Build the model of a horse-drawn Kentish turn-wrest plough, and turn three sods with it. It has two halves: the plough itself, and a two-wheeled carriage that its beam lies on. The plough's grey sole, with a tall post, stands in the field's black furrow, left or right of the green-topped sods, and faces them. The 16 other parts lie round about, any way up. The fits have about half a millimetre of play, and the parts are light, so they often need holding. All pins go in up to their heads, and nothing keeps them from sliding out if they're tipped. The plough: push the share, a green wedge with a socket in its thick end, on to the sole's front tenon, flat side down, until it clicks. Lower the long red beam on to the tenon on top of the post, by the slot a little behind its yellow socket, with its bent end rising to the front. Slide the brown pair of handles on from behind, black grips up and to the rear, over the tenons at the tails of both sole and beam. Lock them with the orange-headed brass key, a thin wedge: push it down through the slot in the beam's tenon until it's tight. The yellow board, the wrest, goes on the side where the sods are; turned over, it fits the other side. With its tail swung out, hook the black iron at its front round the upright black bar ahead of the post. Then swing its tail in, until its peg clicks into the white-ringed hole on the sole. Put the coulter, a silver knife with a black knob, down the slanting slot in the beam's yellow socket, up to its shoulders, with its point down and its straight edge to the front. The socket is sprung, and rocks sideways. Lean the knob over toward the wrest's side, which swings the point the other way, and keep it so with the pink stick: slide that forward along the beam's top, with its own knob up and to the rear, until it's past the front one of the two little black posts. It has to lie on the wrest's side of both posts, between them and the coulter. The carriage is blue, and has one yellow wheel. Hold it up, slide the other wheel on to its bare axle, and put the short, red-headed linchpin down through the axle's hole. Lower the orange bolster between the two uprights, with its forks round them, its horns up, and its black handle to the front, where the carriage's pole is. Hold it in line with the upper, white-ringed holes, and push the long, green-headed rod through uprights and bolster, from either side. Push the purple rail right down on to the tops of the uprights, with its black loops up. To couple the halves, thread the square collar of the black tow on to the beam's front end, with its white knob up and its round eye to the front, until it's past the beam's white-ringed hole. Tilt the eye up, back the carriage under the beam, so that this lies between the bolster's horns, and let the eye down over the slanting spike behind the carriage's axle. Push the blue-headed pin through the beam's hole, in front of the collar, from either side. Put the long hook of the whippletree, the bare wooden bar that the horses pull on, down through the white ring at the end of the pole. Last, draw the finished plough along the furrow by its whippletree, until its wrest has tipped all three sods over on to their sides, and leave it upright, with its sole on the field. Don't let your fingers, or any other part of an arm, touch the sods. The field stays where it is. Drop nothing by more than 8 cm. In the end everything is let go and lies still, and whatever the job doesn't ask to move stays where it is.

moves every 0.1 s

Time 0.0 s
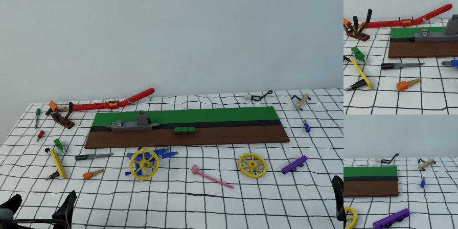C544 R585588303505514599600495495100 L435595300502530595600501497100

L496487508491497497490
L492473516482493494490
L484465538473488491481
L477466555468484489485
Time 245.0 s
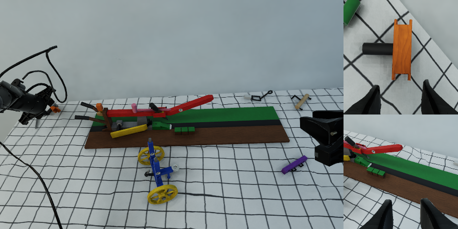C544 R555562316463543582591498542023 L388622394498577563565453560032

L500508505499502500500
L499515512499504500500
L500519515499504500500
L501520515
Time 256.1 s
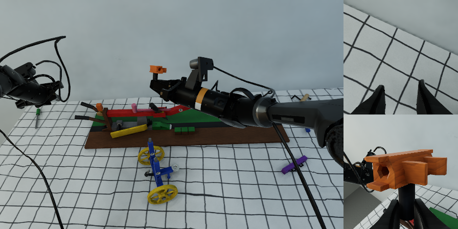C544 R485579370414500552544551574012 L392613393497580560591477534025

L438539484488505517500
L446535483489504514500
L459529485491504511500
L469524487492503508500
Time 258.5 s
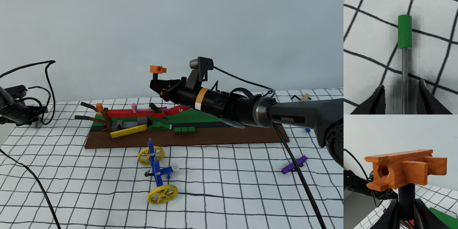C544 R485579370414500552544551574012 L370633390485586549595499531025

L499503509
L501499506
L503499504
L503499503
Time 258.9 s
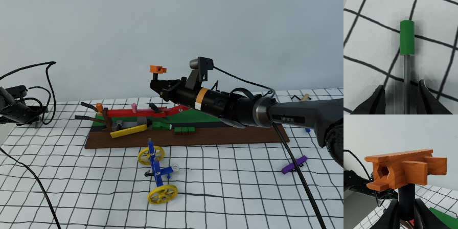C544 R485579370414500552544551574012 L369633391485586549595499531025

L503499503
L503499503
L502499502
L501499502
L501499501501501500481
L501499501501500500481
L501499501500501500493
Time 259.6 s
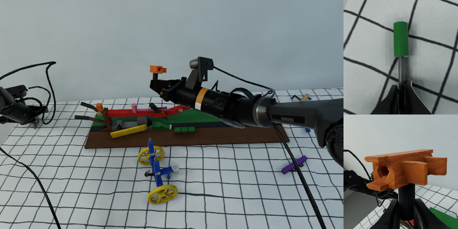C544 R485579370414500552544551574012 L369633391485586550595499531004

hold
hold
hold
hold
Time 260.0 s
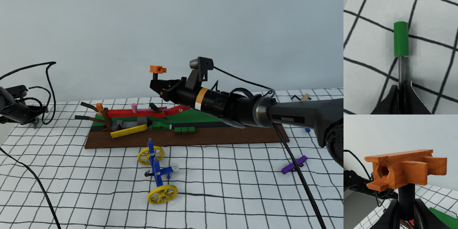C544 R485579370414500552544551574012 L369633391485586549595499530004

hold
hold
hold
L501488499
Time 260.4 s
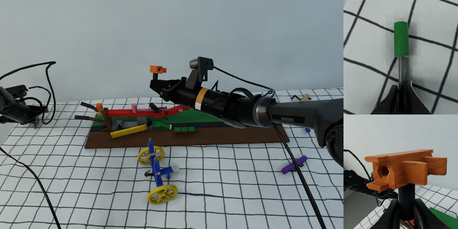C544 R485579370414500552544551574012 L369633391485586549595499530004

L501475498
L514475479500492499500
L527476461501485500500
L536484446501479501500
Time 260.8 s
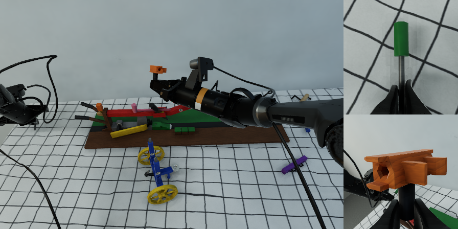C544 R485579370414500552544551574012 L376628382483588545592497539004

L540491441502477501500
L540494439502476501500
L540494438502476501500
L541493438503476501500
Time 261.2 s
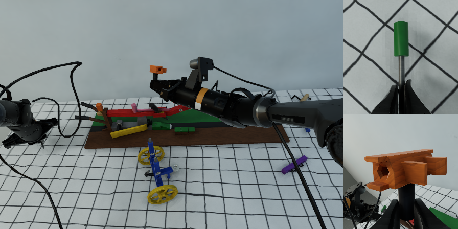C544 R485579370414500552544551574012 L391627360470588536578500563004

L542493438503477501500
L540494441503478500500
L536496443501479500500
L526504453500482501500
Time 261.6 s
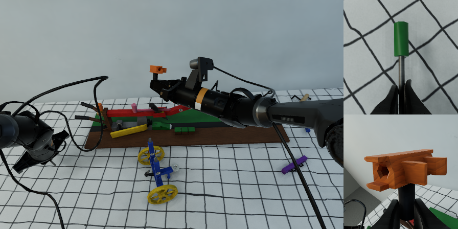C544 R485579370414500552544551574012 L405626341462588530561499579004

L518512463500486501500
L508517479500492501500
L501518490501496502500
L498512496
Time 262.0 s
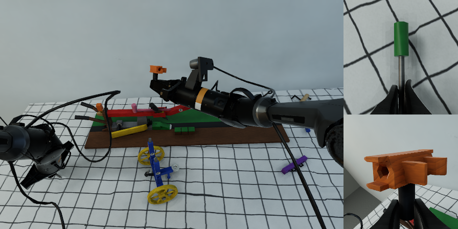C544 R485579370414500552544551574012 L408630335458587526552499585004

L500509497
L500505498
L500504497
L500504497
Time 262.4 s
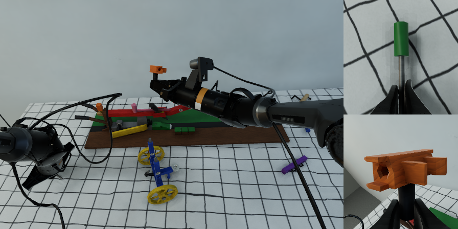C544 R485579370414500552544551574012 L408631335458587527552499585004

L500503497
L500503497
L500502498
hold
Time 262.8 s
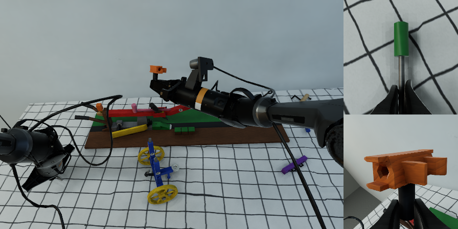C544 R485579370414500552544551574012 L408631334458587527553499585004

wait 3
L500503500499500499500
L499507500
L499506500
L498503500
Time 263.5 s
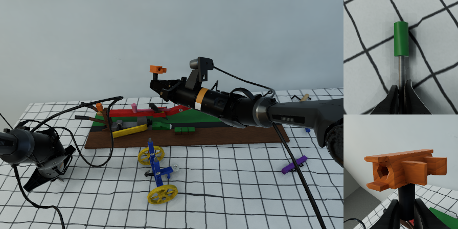C544 R485579370414500552544551574012 L408633334458587526553500585004

L498501500
L498501500
hold
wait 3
L499501499500500500512
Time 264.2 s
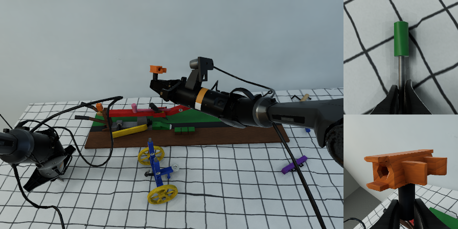C544 R485579370414500552544551574012 L408633334459587526553500585007

L499501499500500500512
L500500500500500500507
hold
L499500498
L499500498
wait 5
L505491497
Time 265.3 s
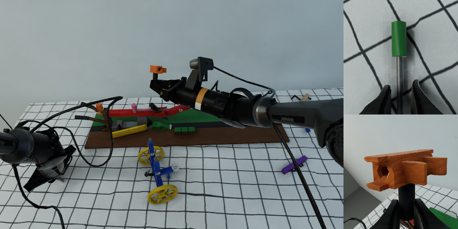C544 R485579370414500552544551574012 L408633334459587527554499584015

L510482495500501500500
L501477496495498498500
L491474500492495496500
L479481508487495488508
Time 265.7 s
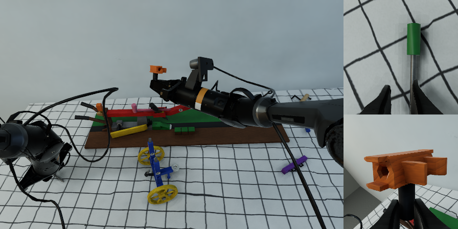C544 R485579370414500552544551574012 L406628332460590517549505587017

L470487512484495481508
L475493518487501475508
L484496520492505473505
L492494521499508477505
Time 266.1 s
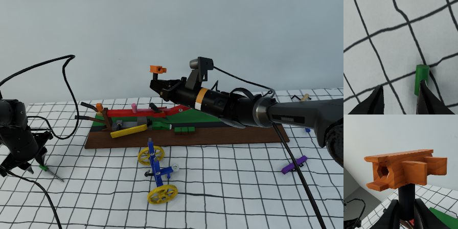C544 R485579370414500552544551574012 L397627336485599503548505588027

L496493521503508482500
L499493516503506489500
L501494511503504495500
L502495508502502498500
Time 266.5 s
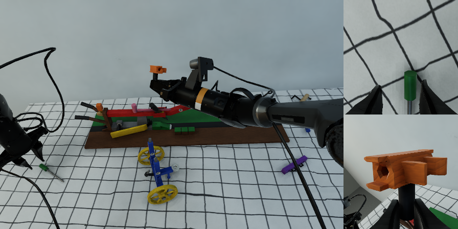C544 R485579370414500552544551574012 L397626339498600503552498586029

L501495508
L500495508
L500495508503501500500
L500496506
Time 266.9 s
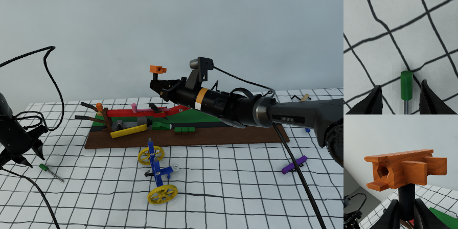C544 R485579370414500552544551574012 L397626340498600504552497585029

L500498504
L500498503
L500498502
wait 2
L500509501500501501500
L501518502500502502500
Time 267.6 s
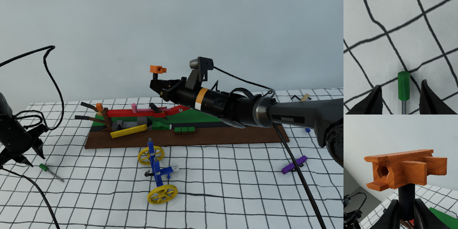C544 R485579370414500552544551574012 L397626341498600505552497585029

L501524503
L500529501
L500521500
L500512499
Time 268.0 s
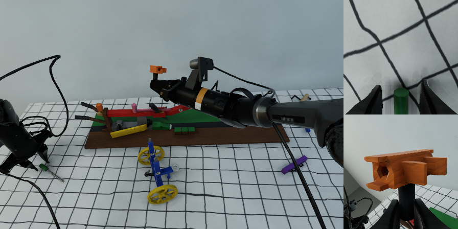C544 R485579370414500552544551574012 L396632341498600506552496585029

L501506499
L501504499
L501504498
L501504498
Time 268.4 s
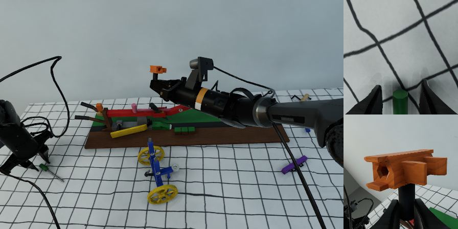C544 R485579370414500552544551574012 L397633341497600506553497585029

L500503498
hold
L500501500500499500477
L500500500500499500477
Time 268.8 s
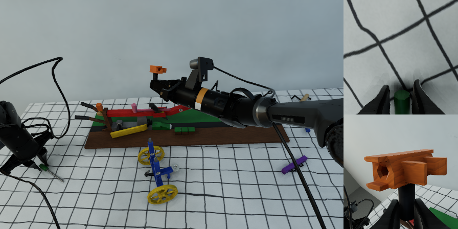C544 R485579370414500552544551574012 L397633341497600505553497584014

L500500500500499499489
L500500500500500499495
L500500500500500500495
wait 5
R498486494505501498490 L501488500
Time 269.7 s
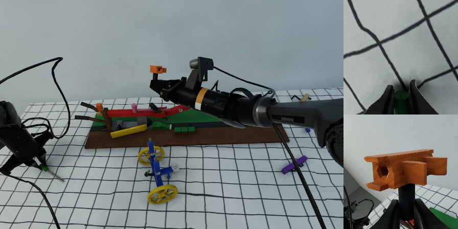C544 R485579370414500552544551574012 L397633341497600505553497585011

R497472489509501496490 L502476501
R494458478517502488490 L523470507502506496490
R491448468523502483490 L543467515505512493490
R488468463525502473490 L563470522507518490490
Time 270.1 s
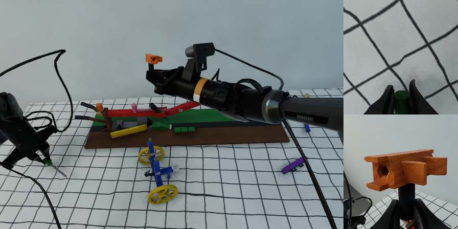C544 R483567364416502554552532580012 L404627343501600506559494580011

R487491464525503466490 L573474525508521489490
R492511467523503461490 L577475525509522488490
R497519469522503459490 L578475525509522488490
R503517469522501459490 L578475525509522487490
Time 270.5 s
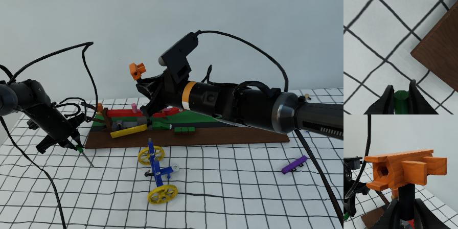C544 R480569352421523558556488582012 L429622351517598512575480563011

R508513470523500460490 L578474525509521487490
R514509470523499460490 L578475524508521487490
R518507471523498460490 L578478522507522487490
R523505472522497459490 L575481520506521487490
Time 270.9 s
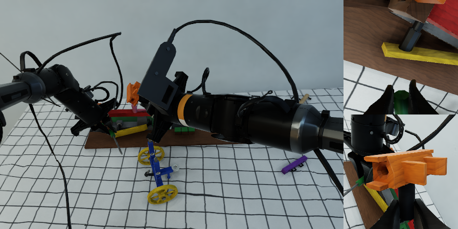C544 R483573341434540564538445574012 L454616360533593515583464541011

R527505472521496459490 L571482519506520488490
R526518476516495459490 L562483515505517489490
R524531481512495459490 L554484511505515491490
R518541487508496464490 L536488499503510494490
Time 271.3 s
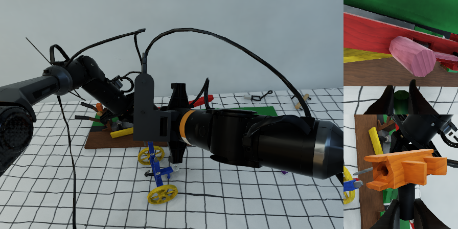C544 R490579333452555568503424564012 L473613365545588513585453524011

R514545491505496470490 L522491489502506496490
R507539496503498481490 L511494489501503497490
R504532499502499489490 L506492493
R501518500501500496490 L505489499502501498490
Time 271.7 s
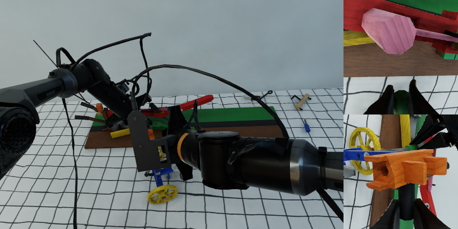C544 R493591331463563568485423562012 L476614362547588509585452522011

R500507501 L504488501503501499490
R498502500 L504488501503501499490
R498501500 L504488501503500499490
L503490501
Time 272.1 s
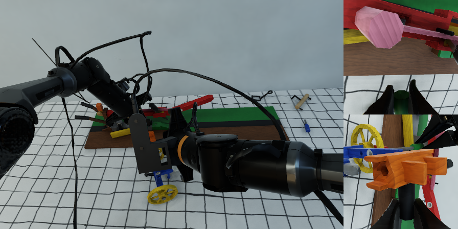C544 R494592332463563569485423562012 L476612362547588510585452521011

R498501500 L502493501
L501497501
hold
hold
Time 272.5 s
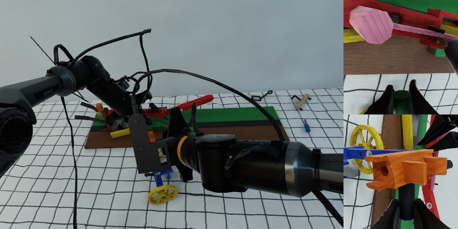C544 R493593332463562569485423562012 L477611362548587511585451520011

hold
hold
R500501500499497500490
R500502500499494501490
R501502500499495501490
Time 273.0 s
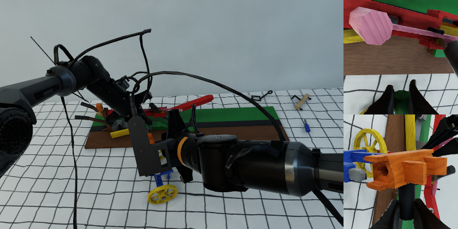C544 R492594331460563567482423562012 L477611362548587511585451520011

R502499501
R503496502
R503495502
R503495502
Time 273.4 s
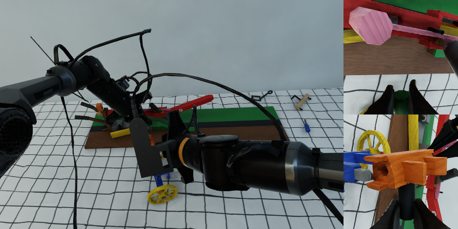C544 R492595331459563566481424562012 L477611362548587511585451520011

R503495502
R503495502
R502497501
hold
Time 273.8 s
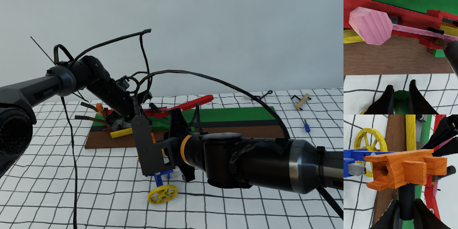C544 R493594332459563566482424562012 L477611362548587511585451520011

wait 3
R500503500
R500506501
R500507501
R499508501
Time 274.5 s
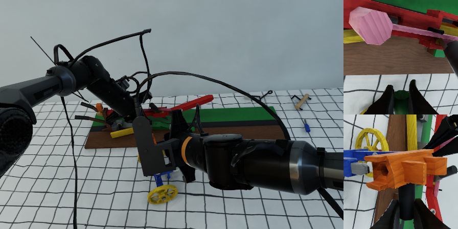C544 R493594331458563566483423562012 L477611362548587511585451520011

R499510501
R499512501
R500514501
R500515501
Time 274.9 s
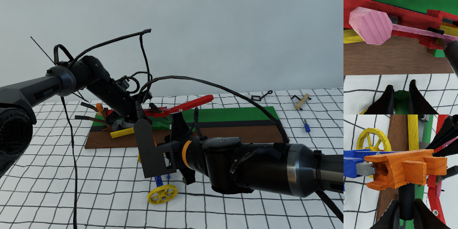C544 R493596331458562566483423562012 L477611362548587511585451520011

R499514501
R499514501
R499514501499500498490
R499514501
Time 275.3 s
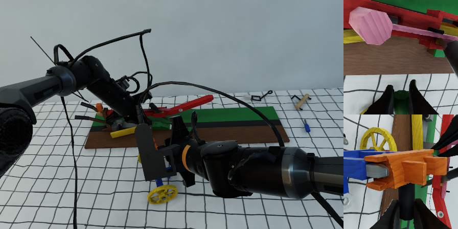C544 R493599331458562566483423562012 L477611362548587511585451520011

R499514501
R499515500
R499515500
R499514500
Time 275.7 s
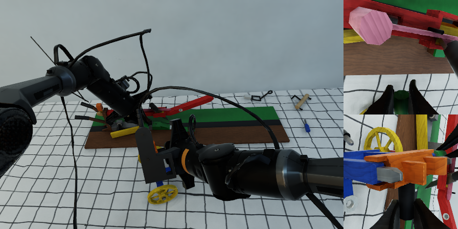C544 R493601332458563566483423562012 L477611362548587511585451520011

R499515500
R499514499
R500515499
R499515500
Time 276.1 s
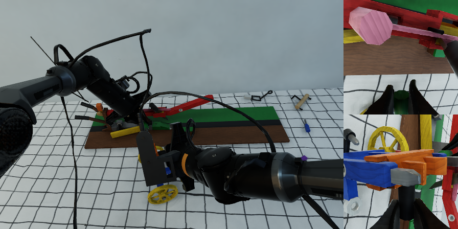C544 R493604332458563566483423562012 L477611362548587511585451520011

R499514500
R499514500
R499514500
R499514499
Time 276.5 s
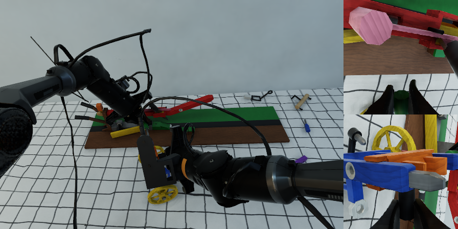C544 R493606332458563566483423562012 L477611362548587511585451520011

R499514499
R499514500
R499513499
R499511499
